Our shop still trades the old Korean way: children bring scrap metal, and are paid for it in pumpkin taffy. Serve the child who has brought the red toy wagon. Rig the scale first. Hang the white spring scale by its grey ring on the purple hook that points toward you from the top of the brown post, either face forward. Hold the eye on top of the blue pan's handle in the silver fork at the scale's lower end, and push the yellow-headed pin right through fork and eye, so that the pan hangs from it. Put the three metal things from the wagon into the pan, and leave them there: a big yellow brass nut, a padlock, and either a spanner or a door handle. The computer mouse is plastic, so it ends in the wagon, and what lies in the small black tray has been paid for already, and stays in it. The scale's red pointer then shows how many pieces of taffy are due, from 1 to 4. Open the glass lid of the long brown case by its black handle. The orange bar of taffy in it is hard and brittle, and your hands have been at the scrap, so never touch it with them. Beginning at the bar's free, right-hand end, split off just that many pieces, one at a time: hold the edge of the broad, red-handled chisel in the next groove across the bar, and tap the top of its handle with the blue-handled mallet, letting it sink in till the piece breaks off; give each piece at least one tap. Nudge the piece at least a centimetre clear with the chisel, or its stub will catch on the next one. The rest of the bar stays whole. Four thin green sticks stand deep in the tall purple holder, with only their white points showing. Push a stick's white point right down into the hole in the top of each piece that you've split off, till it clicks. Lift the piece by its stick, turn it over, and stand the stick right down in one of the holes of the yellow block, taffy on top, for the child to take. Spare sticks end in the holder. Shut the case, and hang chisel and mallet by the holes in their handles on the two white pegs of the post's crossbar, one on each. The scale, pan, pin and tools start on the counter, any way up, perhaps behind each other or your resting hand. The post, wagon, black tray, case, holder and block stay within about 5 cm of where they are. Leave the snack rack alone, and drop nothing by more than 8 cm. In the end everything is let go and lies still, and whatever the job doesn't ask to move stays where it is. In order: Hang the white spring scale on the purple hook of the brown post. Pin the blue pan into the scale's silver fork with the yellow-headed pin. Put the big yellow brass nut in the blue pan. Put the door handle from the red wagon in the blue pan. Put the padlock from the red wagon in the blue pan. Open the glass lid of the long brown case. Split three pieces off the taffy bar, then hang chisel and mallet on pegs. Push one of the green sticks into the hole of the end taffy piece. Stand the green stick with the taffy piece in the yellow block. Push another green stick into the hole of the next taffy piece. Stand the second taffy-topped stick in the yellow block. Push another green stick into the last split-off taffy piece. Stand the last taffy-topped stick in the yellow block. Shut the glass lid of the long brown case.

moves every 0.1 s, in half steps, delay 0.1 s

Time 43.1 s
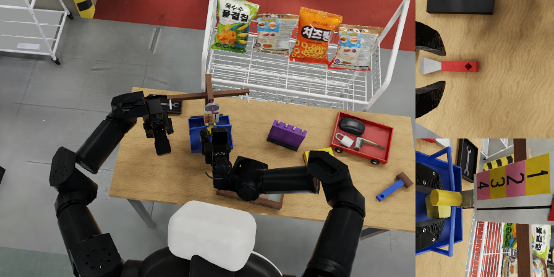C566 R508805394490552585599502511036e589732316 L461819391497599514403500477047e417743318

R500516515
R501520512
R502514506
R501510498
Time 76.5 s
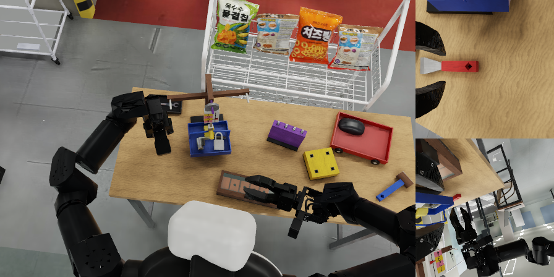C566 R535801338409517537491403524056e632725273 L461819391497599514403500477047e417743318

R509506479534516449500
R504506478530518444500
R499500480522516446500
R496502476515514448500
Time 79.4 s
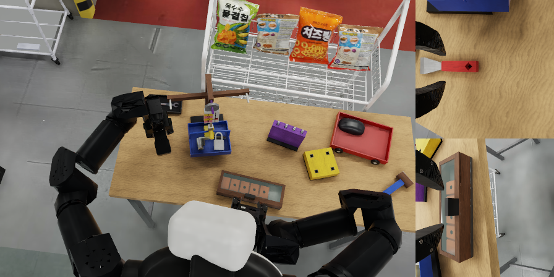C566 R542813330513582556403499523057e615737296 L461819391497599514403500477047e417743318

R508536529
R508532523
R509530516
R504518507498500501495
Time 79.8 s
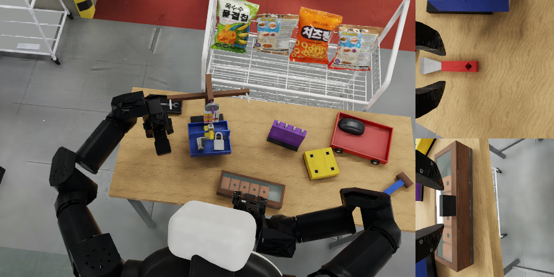C566 R543818335513582556403499523057e614738296 L461819391497599514403500477047e417743318

R501510498498500501495
R501504496498500501495
R501502498498500501490
R501502498499500498490
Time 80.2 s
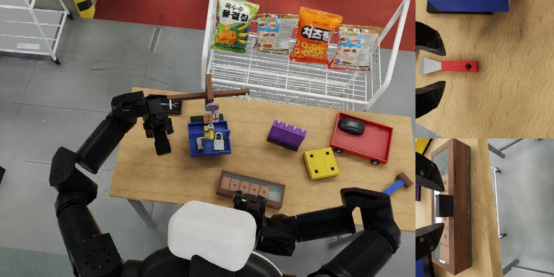C566 R543820335513582555403499523052e614738296 L461819391497599514403500477047e417743318

R499500498500500500490
R498502499500500500490
R499502498500500500490
R501502498500500500490
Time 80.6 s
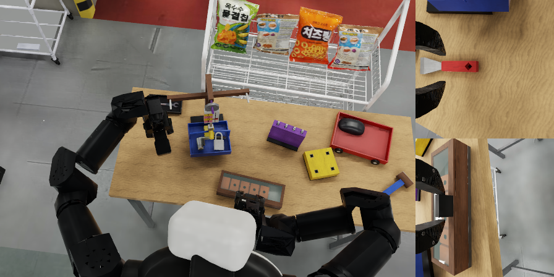C566 R543819335513582556403500523040e614738296 L461819391497599514403500477047e417743318

R501502498498500501490
R499502498498500501490
R498502499500500500490
R498502499500500500495
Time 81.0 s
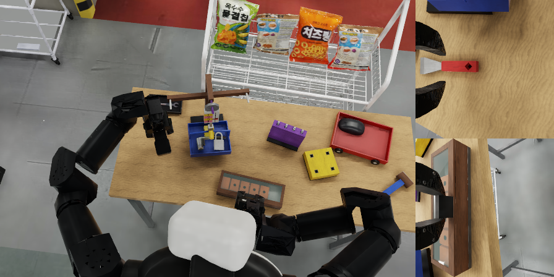C566 R544820335514582556403500524036e614738296 L461819391497599514403500477047e417743318

R498502499500500500495
R498502499501500502495
R498502499499500502505
hold
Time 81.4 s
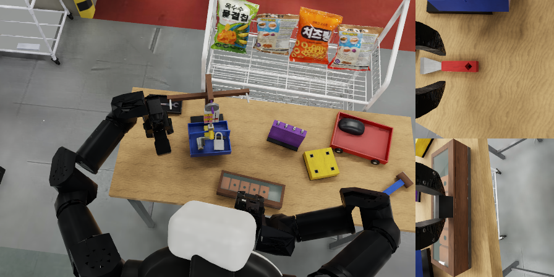C566 R544820335513582555403500524036e614738296 L461819391497599514403500477047e417743318

hold
hold
hold
R499488504496498501500
R500476508494498502500
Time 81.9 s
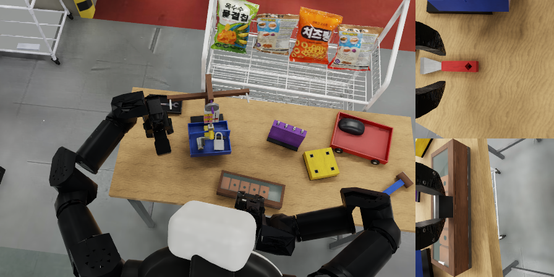C566 R544819336513584553403500523036e615736296 L461819391497599514403500477047e417743318

R502470514494500502500
R502472516492500502500
R503474520493500504500
R504474522495500504500
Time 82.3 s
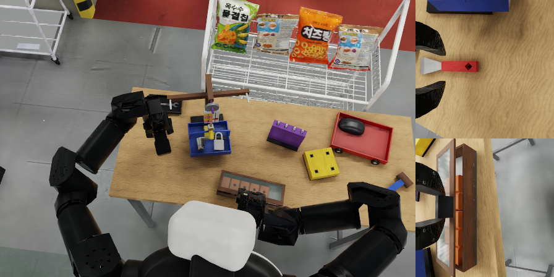C566 R544815337511587548403500523036e617731297 L461819391497599514403500477047e417743318

R504476524494502502500
R504478524492502502500
R505480526493500504500
R506480529495500504500
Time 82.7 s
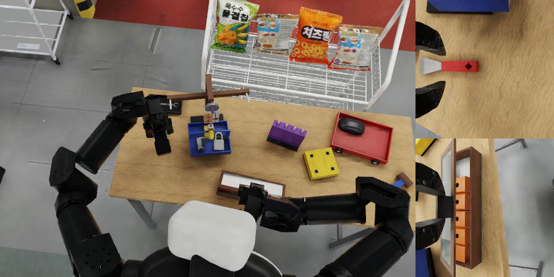C566 R544812339509591541403500522036e618726297 L461819391497599514403500477047e417743318

R507480531494502502500
R507482533494502502500
R508482535493502504500
R507484533491502505500
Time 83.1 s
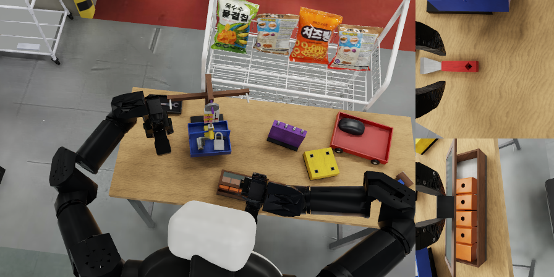C566 R545810342508594533402500522036e619722298 L461819391497599514403500477047e417743318

R509484539492504502500
R508488537490502503500
R508490535488502503500
R508492537488502503500
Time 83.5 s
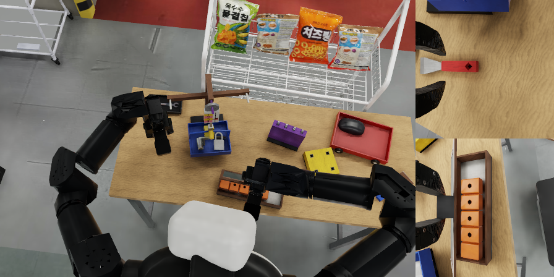C566 R546808348505597522403500522036e617718300 L461819391497599514403500477047e417743318

R508494535488502503500
R507496533487502506500
R506498529487502504500
R508498529488502503500
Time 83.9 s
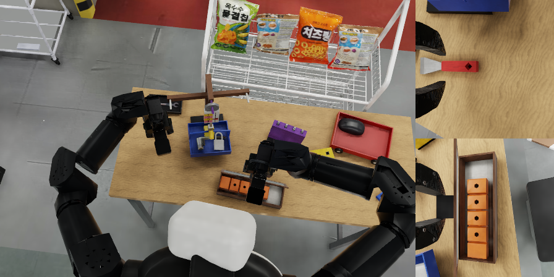C566 R547807352503599512403500523035e615715303 L461819391497599514403500477047e417743318

R507500527488500503500
R505502526488502503500
R506504523490502503500
R506504521490502503500
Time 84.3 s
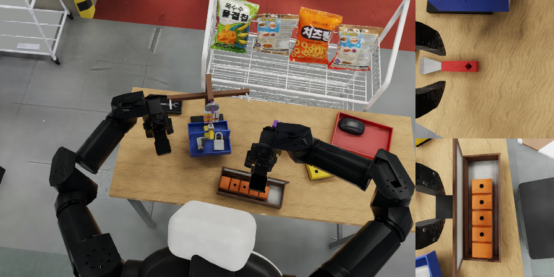C566 R548808356501600504403500523035e611715306 L461819391497599514403500477047e417743318

R505506519488502503500
R505506519490502503500
R505506519490502503500
R504508515490502503500
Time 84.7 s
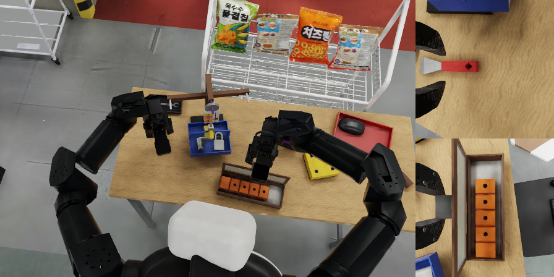C566 R549809359499600495403500523035e607715309 L461819391497599514403500477047e417743318

R504508515490502503500
R504508513490502503500
R504508513492502502500
R503506512494502502500
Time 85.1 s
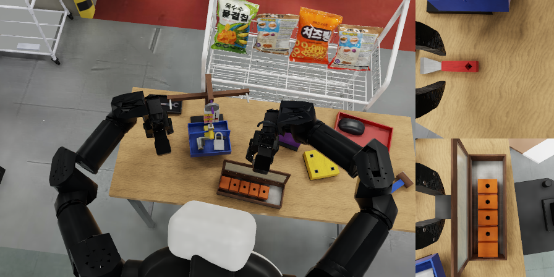C566 R549810361497599488403499523035e603716312 L461819391497599514403500477047e417743318

R502504506
R501502504
hold
hold
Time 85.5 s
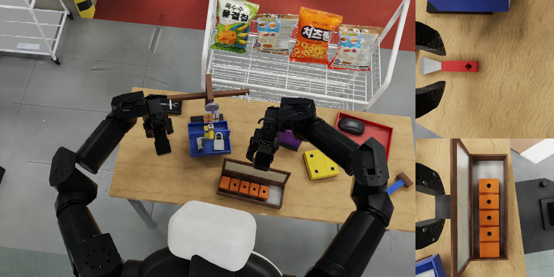C566 R550810362496599488403499523035e601717313 L461819391497599514403500477047e417743318

R501500502500500500522
R501500502500500500522
R499500498500500500518
R499500498500500500508
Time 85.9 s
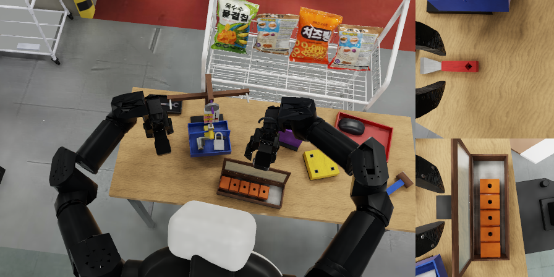C566 R550811362496599488403499523054e601717313 L461819391497599514403500477047e417743318

hold
hold
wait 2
R501476504
R502452506
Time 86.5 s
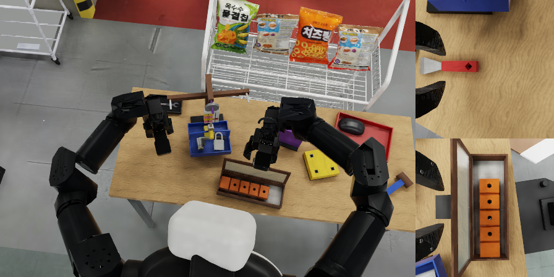C566 R550809362497599487403500524056e602716313 L461819391497599514403500477047e417743318

R501440510
R500442508
R522464504
R544486500502502499500
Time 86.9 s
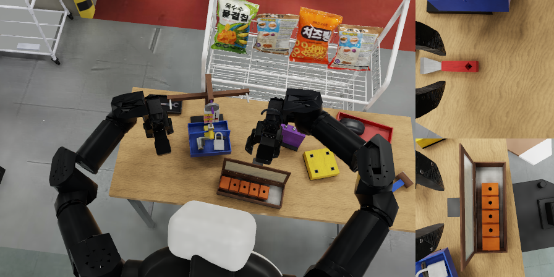C566 R551798363496599488403499523056e604711311 L461819391497599514403500477047e417743318

R585502493503510495500
R611506488505512495500
R628512483509516493500
R630514481510518493500
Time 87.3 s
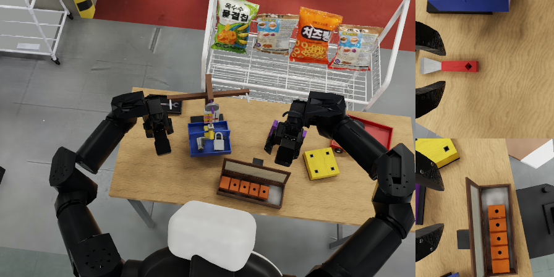C566 R573799362499600493405502532056e614709303 L461819391497599514403500477047e417743318

R627518477510520491500
R625522478512522490500
R625526473514524490496
R625528472516526489500
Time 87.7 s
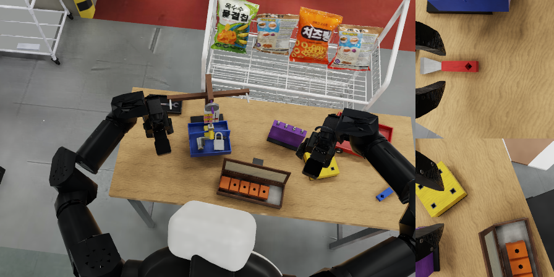C566 R601804358506600502412505548055e627709288 L461819391497599514403500477047e417743318

R622530470516526489495
R622530470515526487500
R622532470515526487500
R621534471516526489500
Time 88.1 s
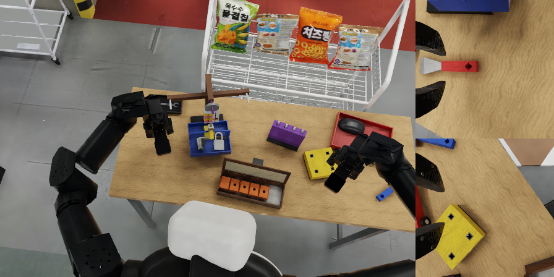C566 R628810353517598513424505565051e634711272 L461819391497599514403500477047e417743318

R624534468514524490500
R626532467512524490500
R626530469512522490500
R624528470510520491500
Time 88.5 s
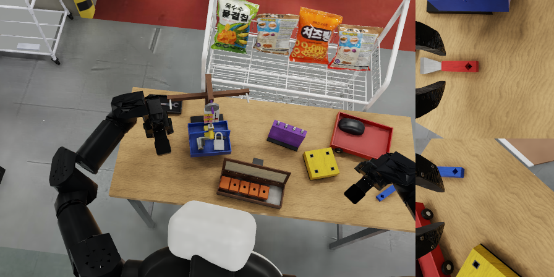C566 R653815348526594520436502577051e637713262 L461819391497599514403500477047e417743318

R607522472509518493500
R592516479507514494500
R564512484503508495500
R546508487501506498500
